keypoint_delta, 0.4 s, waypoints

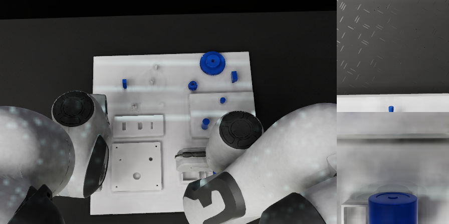R 117 975 207, 0 100 0, 100 0 3, 32. L -158 984 246, 0 100 -1, -1 1 100, 12. Camera 1006, 0 95 33, 100 0 0

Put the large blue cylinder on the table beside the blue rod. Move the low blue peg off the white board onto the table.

R505485504505500499493500499 L500501499499499492499499505
